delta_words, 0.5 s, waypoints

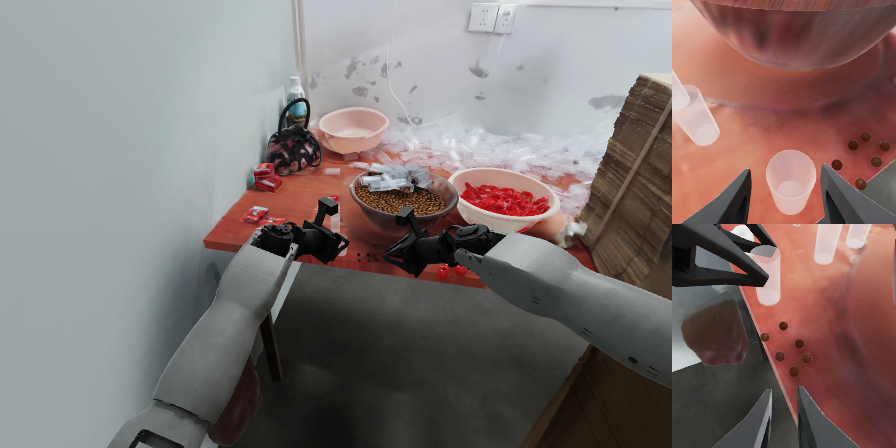R 122 518 598, -68 54 50, 60 0 80, 16. L 1 517 656, 62 46 63, 70 2 -71, 43. Base. Camera 563, -1 58 81, 100 1 0

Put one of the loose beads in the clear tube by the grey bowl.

R right 0 tipaway 0 open 1 L right 1 down 20 near 2 tipaway 5 cw 1 tipright 6 open 2 B500500500
